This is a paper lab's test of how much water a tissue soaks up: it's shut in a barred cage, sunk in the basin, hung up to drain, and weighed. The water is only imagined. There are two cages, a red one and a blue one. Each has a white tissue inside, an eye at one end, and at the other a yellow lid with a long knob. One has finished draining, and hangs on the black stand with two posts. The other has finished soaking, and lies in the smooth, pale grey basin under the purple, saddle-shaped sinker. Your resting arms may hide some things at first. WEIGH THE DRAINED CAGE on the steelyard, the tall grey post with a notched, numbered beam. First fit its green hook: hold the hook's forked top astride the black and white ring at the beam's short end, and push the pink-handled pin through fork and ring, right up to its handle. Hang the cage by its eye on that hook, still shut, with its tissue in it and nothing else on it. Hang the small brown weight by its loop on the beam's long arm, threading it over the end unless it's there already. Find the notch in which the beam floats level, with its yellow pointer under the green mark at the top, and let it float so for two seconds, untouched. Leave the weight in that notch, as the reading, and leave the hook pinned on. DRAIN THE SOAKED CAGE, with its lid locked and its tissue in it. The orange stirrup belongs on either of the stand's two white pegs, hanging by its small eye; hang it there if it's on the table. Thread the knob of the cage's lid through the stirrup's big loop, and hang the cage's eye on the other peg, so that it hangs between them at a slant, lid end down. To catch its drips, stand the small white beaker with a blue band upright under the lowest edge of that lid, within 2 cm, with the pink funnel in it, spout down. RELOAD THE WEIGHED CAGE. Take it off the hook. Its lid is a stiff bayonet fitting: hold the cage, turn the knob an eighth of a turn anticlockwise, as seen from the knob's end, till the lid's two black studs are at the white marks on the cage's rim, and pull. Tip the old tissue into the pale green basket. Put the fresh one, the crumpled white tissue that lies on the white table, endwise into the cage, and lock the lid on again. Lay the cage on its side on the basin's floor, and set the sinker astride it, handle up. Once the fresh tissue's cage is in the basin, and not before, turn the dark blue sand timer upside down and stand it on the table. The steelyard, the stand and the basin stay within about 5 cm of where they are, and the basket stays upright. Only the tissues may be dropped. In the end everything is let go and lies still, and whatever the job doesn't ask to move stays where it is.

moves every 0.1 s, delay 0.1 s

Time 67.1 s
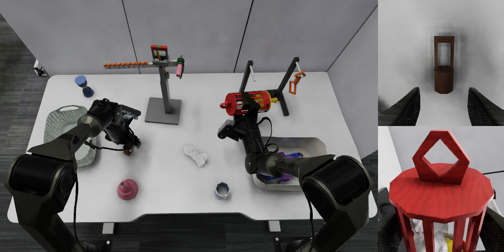C562 R534674362486517598527406520070 L442701333500600499589500454047

R469494496491497524490
R469494496491497525490
R468494496491497525490
R468495496491497525490
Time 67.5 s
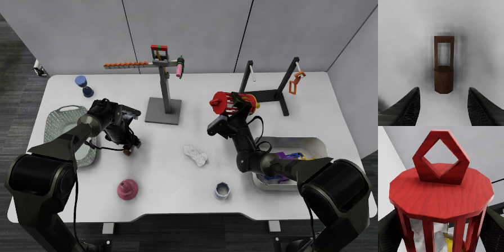C562 R525673361480520596547416528070 L442701333500600499589500454047

R468494496491497525490
R468494496491497525490
R467495496491497524490
R467496496491497524490
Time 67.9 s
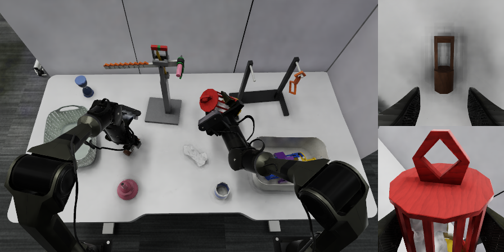C562 R514670360472521593567434535070 L442701333500600499589500454047

R467499495491496524490
R467501495490496523490
R466501495490496523490
R465500495490495522490
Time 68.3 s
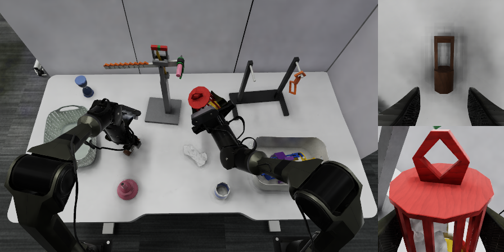C562 R504668359464520591581458541070 L442701333500600499589500454047

R465499495491495522490
R465500495491495522490
R475501496494496515490
R478501498494496513490
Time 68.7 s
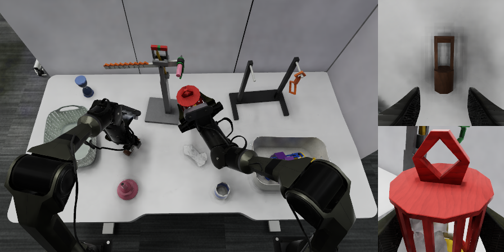C562 R494667359457518588587483546070 L442701333500600499589500454047

R479501499494497513490
R478500499494497513490
R484501498496497509490
R491502502497497504490
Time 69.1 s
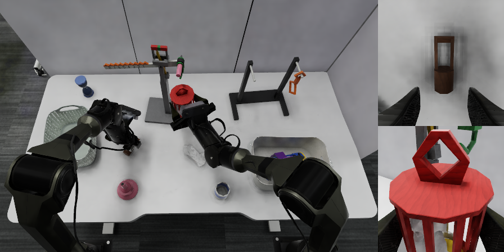C562 R488667359453516587588498548070 L442701333500600499589500454047

R495502505498498501490
R497502508
R499503509
R501503510
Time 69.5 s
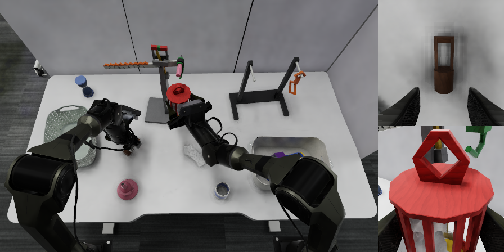C562 R487666361452515586587499549070 L442701333500600499589500454047

R501503509499499500490
R500503508
R500503505
R500504502
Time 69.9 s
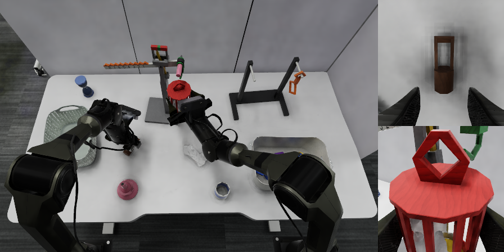C562 R487666363452515586587499549070 L442701333500600499589500454047

R500504501
R500503500
R500503500
R500503500
R500502500
hold
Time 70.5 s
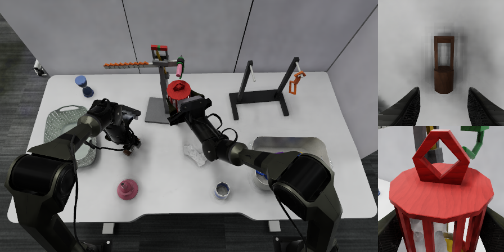C562 R487667363451516586587499550070 L442701333500600499589500454047

hold
hold
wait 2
R502499507
R503500513
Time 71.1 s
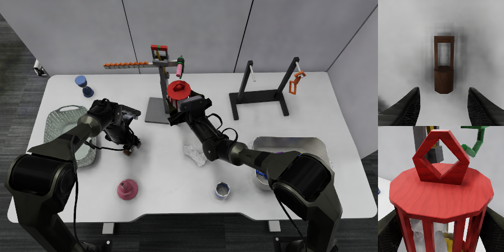C562 R487667364451516586587499550070 L442701333500600499589500454047

R503500515
R503501514
R501502511
R501502510
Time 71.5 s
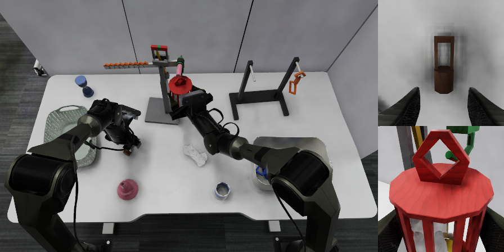C562 R488667369451516586587499550070 L442701333500600499589500454047

R501503510
R501505509
R501505509
R500506509
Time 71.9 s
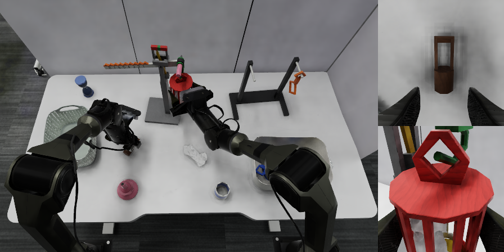C562 R489668372451516586587499550070 L442701333500600499589500454047

R501505510
R501504510
R501504510
R501505509
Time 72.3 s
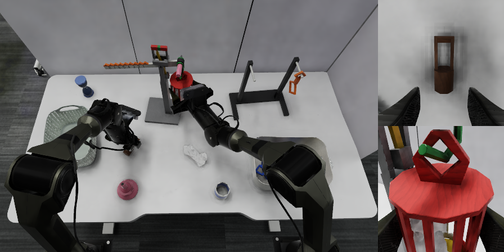C562 R489670376451516586587499550070 L442701333500600499589500454047

R500507505
R499508502
R499507501
R499506500
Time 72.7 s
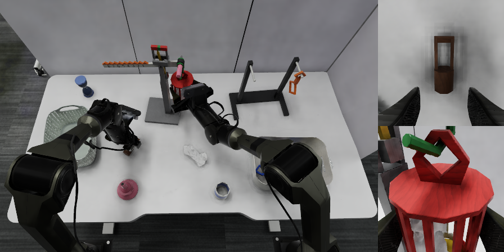C562 R489672377451518585587499550070 L442701333500600499589500454047

R500506500
R500505500
R500503500
hold
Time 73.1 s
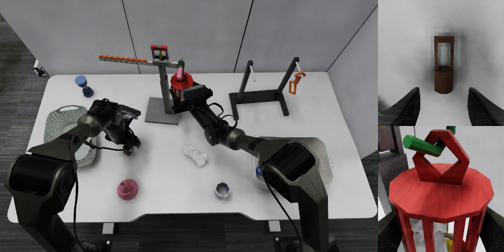C562 R489674377451518585587500550070 L442701333500600499589500454047

hold
hold
hold
hold
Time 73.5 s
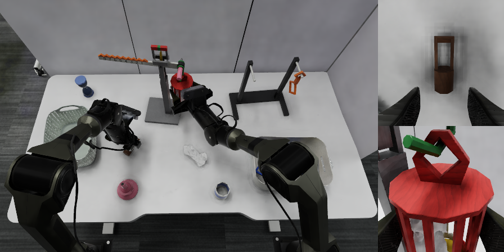C562 R489674377451517586587500550070 L442701333500600499589500454047

hold
hold
R501502499
R501502499
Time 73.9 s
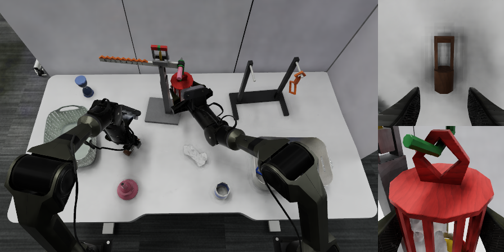C562 R489674377451516586587499549070 L442701333500600499589500454047

hold
hold
hold
hold
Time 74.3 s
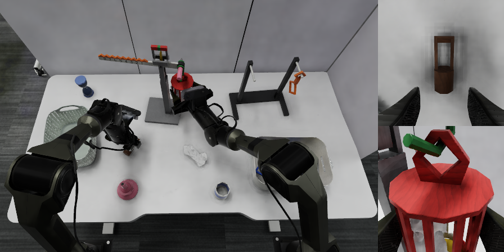C562 R489674377451516586587499549070 L442701333500600499589500454047

L500509499
L500518498501500499500
L500516499
L500516500
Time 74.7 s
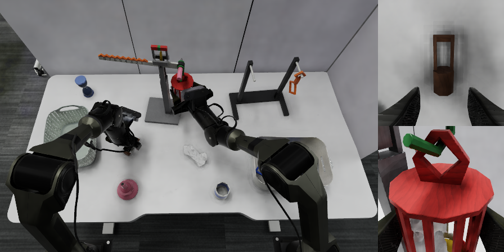C562 R489674377451516586587500549070 L441705332500600499589500454047

L500515502
L501515501
L501512501
L501510501
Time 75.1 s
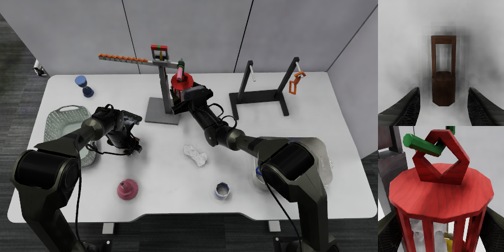C562 R489674377451516586587500549070 L441710332500600499588500453047

L501509501
L501509501
L501510501
L501509501
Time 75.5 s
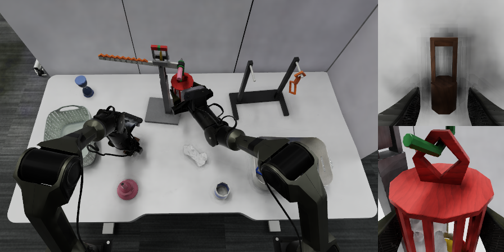C562 R489674377451516586587499549070 L441712332500600499588500453047

L501506501
L501503501
L501502500501500499496
hold
